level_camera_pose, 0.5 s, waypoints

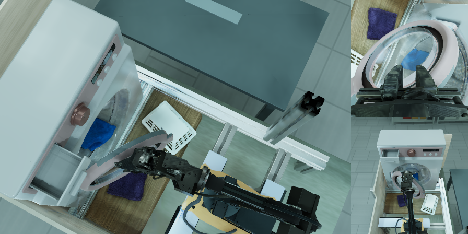R -94 828 102, -46 89 8, -89 -46 -3, 19. Camera 1147, 0 97 25, 100 0 0
R476707275454589508411454497019

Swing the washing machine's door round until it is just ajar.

R476707276453588507412453498020
